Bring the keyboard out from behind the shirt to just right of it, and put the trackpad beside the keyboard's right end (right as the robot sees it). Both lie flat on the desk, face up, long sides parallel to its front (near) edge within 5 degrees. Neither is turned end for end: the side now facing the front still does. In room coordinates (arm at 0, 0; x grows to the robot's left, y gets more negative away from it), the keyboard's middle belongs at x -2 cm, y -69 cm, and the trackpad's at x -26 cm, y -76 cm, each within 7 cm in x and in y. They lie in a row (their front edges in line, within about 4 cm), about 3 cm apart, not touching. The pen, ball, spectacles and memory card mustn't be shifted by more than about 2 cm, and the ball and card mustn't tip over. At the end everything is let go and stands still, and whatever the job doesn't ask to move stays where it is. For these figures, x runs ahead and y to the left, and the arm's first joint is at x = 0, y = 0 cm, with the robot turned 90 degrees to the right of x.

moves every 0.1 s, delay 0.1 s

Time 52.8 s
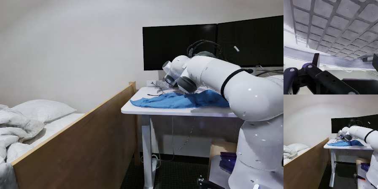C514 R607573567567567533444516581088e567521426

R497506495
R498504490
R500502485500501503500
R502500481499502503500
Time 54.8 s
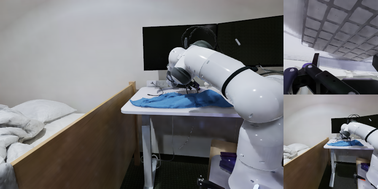C514 R616573552568570522458513590088e559508420

R504506464497508504500
R504506464496508504500
R504507462496508504500
R503507462496507504500
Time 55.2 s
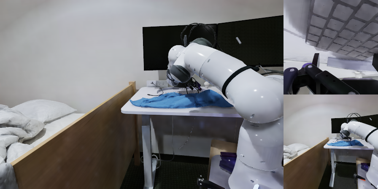C514 R618573547569570518463513592088e557506418

R503508462496507504500
R502508462497507504500
R501508463497507504500
R500507463497507504500
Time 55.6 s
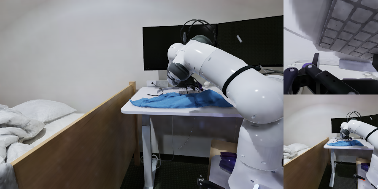C514 R620573541569571513469513594088e555503416

R499507464497507505500
R499507464497507505500
R498506465497507505500
R498506467497507505500
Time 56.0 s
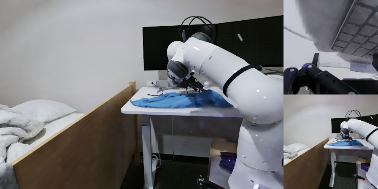C514 R621573536569572509474513596088e554500414

R497506469497506504500
R496506471498505504500
R495505473498505504500
R495505476498504504500
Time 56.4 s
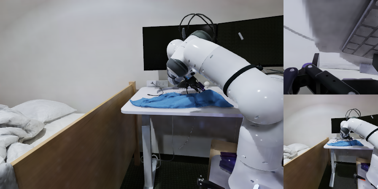C514 R621573531568573505478514597088e553499413

R495505480498503504500
R495505483498502504500
R494505484498501504500
R494505485498501504500
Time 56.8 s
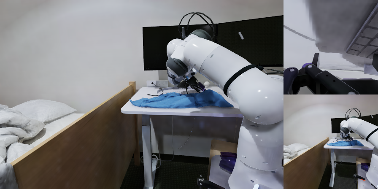C514 R621573529568573504480514597088e552498412

R494505485498501504500
R494505485498501504500
R494505485498501504500
R494505485498501504500
R494505487499501504500
R495504490499500503500
R496504494
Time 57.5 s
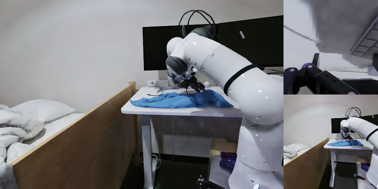C514 R621574527567574502481514597088e552496411

R497504497
R498504499
R498504500
R498504501
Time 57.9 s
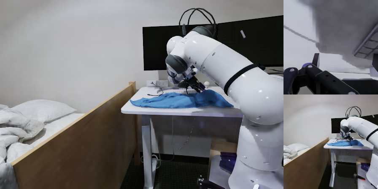C514 R620574526566575502481514597088e552495410

R498503501
R498503501
R498503501
R498503501
R498503501
R498503501
R498503501
R498495501
R498487501
R497484506
R497480512500498500500
R498481522500496499500
R498483531501495499500
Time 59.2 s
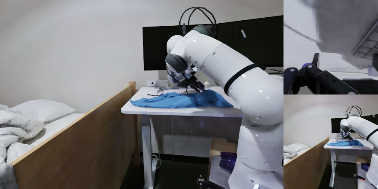C514 R619572526566575503478515597088e552495410

R499486537501495498500
R501488541501495498500
R503490544500494496500
R504492546500494495500
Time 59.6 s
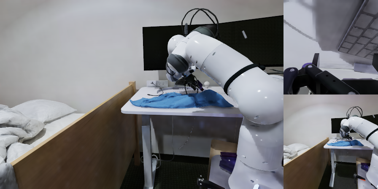C514 R616570533564577507473513595088e554496412

R504494546500494495500
R504495547501494494500
R503496547501494494500
R502496546501494495500
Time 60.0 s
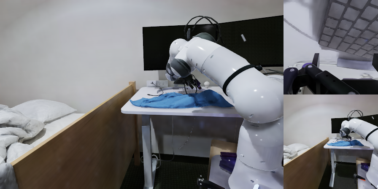C514 R615569544564576512467513593088e560502418

R503499536500495495500
R505502525500497496500
R506506516500498496500
R505508511500499497500
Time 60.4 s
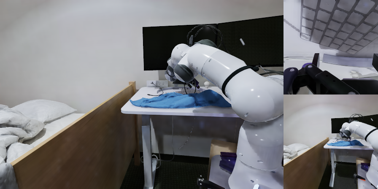C514 R614570551565575515463514592088e563507421

R504508508
R504508507
R505507507
R506507506
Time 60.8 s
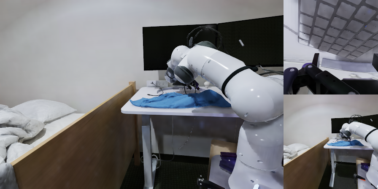C514 R614573550565575514463515592088e563509422

R506507506502500497500
R506506505502500497500
R506504504502500497500
R505503504502500498500
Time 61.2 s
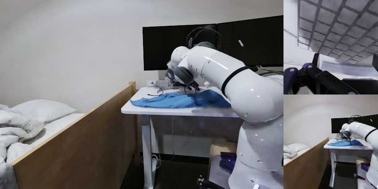C514 R615575550565575514463516592088e563509422

R504501504502500498500
R504500505502500498500
R504500505502500498500
R504500505502500498500
R504500505502500498500
R504500505502500498500
R504500505502500498500
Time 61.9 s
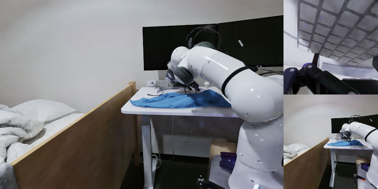C514 R615575550565575514463515592088e563509422

R504499504502500498500
R504499503502501498500
R504499502
R504499502
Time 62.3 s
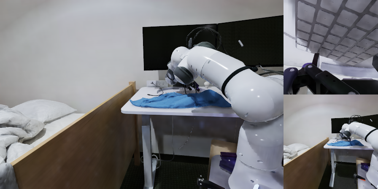C514 R615575550565574515462515591088e563509422

R504499502
R504499502
R504499502
R504499502
R504499502
R503499502
R502499502
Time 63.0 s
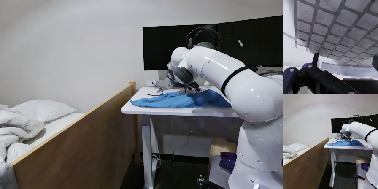C514 R615575551566574515463514592088e563510422

R501499502
hold
hold
hold
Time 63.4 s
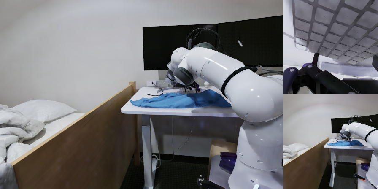C514 R616575551566573515464514592088e563510422

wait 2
R499499497
R500499495
R500500490
R501500485499502500500
R502500481499503500500
R502500479499505501500
R502500477499506501500
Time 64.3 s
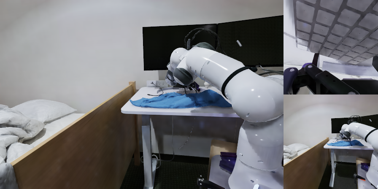C514 R616575550568572515465514593088e562510421

R502500475498506502500
R502500473498506502500
R501500471497507503500
R501500470497507503500
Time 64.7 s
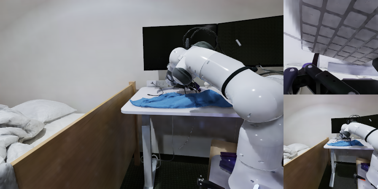C514 R617575548569571513469513594088e560509421

R500500469497508503500
R500500467497508503500
R499500467497508503500
R499500466496508503500
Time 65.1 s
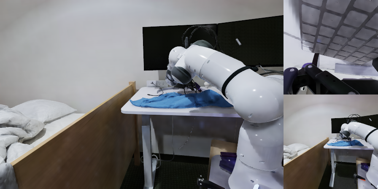C514 R618575544569571510474512596088e559508419

R499500466496508503500
R498500466496508503500
R498500466496508504500
R497501466496508504500
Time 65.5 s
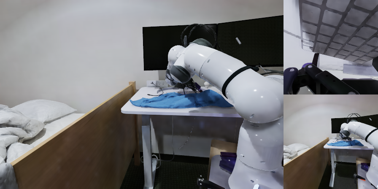C514 R618575540570571506479512597088e557506418

R497501466496508504500
R497501466496508504500
R496501466497508504500
R495501466497508504500
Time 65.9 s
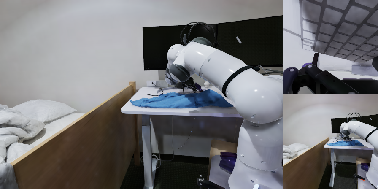C514 R618575536570572502485512598088e556505417

R495501467497507504500
R494502468496507504500
R494502469496506504500
R494502473496505504500
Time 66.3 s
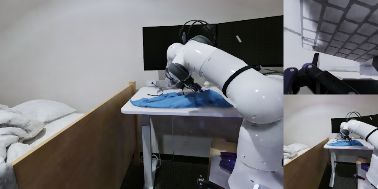C514 R618575532570572499490512599088e555503416

R495502476497504504500
R495502479497503504500
R495502480497503504500
R495502481497502504500
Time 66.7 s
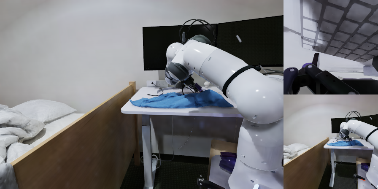C514 R618575531570572497492512599088e554503416

R495502481497502504500
R495502481497502504500
R495502482497502504500
R495502482497502504500
R495501482497502504500
R495501482497502504500
R495501482497502504500
R495501482497502504500
R495501482497502504500
R495502484497502504500
R495502488497501503500
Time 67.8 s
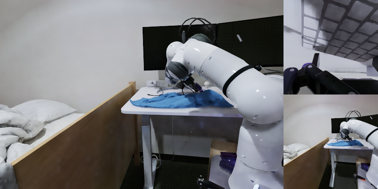C514 R618574528569572496493513599088e554502415

R496503493498500503500
R497503496
R498504498
R498504499
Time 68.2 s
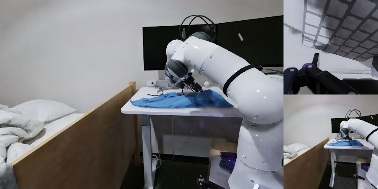C514 R617574526568573494494514599088e554500414

R498504500
R498504500
R499504500
R499504500
R499504500
R499504500
R499503500
R499503501
R500501502
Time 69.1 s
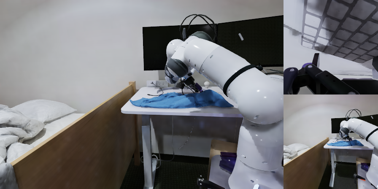C514 R617575526567574494494514599088e554499414

R500501502
R500501502
R500501502
R500501502
R500501502
R500501502
R501500502
R502499502
R502499502
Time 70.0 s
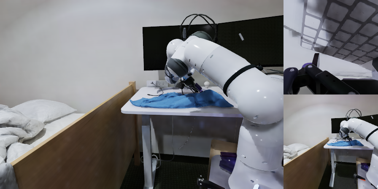C514 R617575525567574494493515599088e554499414

R502499502
R502499502
R502499502
R502499502
R502494507
R502488511
R497476513
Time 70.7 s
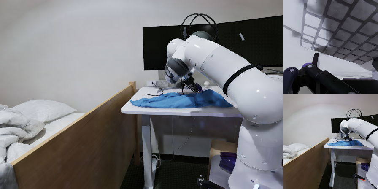C514 R617575526566575494493515599088e555499414

R492465512
R476467512499490500500
R462471512498480502500
R449481510496471503500
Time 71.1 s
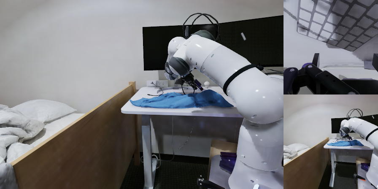C514 R613567531566575499485515598088e555496413

R440489508496465504500
R437495504495462505500
R438498501495461506500
R440498500495461507500
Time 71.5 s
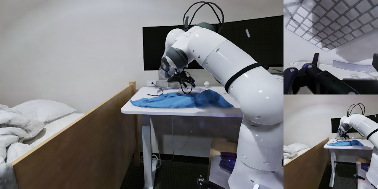C514 R597564536561577517453517587088e553489407

R443497500494461507500
R444496500494461507500
R445495501495461506500
R447497502495463506500
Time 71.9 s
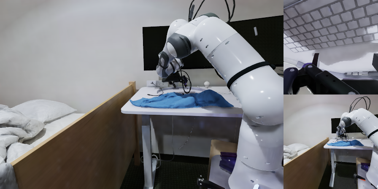C514 R575563539542583537418517555088e554480401

R450499503496464505500
R463507503497476504500
R473514503498487502500
R487520502499495501500
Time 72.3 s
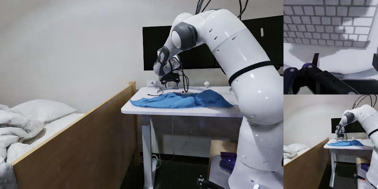C514 R560563540527586544405515529088e558476399

R494523503
R502520504
R507516505
R509512506
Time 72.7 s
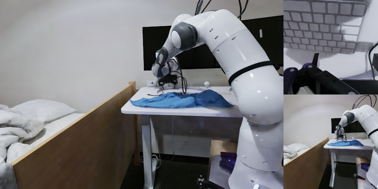C514 R556566539525587544404515525088e558477399

R509509506
R508509505
R507509505
R507509505
R507509505
R507509505
R507509505
R506508505
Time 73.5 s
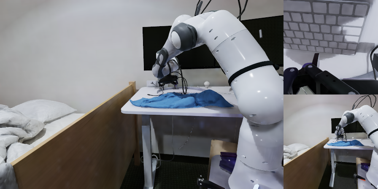C514 R557567540525586544404515525088e558477400

R505506504
R503502503
R501499503
R501498502
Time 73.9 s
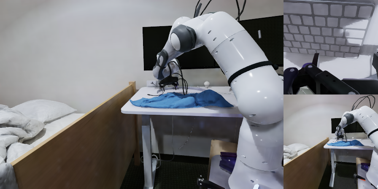C514 R558569540525587544404514526088e557478401

R501497502
R501497502
R501498502
R501498502
R501498502
R501498502
R501498502
R501497502
R501498502
R500498502
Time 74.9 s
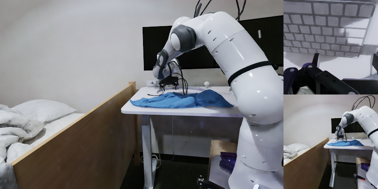C514 R558569540525587544404514526088e557478401

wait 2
R499504500
R500508500
R501511500
R501512500
